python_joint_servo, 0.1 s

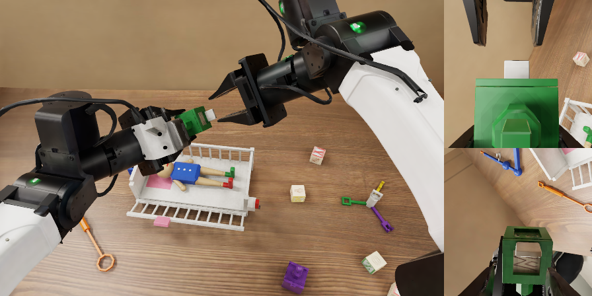R joints 23 109 120 -65 -43 81, 374 30 329, 12 80 -59, -64 -39 -66, 34. L joints -9 70 52 -1 37 53, 361 93 295, 66 -71 -25, -66 -39 -64, 39. Camera 7 -5 703, 60 6 -80, 5 -100 -4
right.servo_j([0.401, 1.909, 2.102, -1.142, -0.756, 1.407])
right.gripper.move(0.034)
left.servo_j([-0.157, 1.227, 0.901, -0.009, 0.639, 0.933])
left.gripper.move(0.039)

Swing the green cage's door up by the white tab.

right.servo_j([0.418, 1.906, 2.057, -1.117, -0.722, 1.431])
left.gripper.move(0.027)
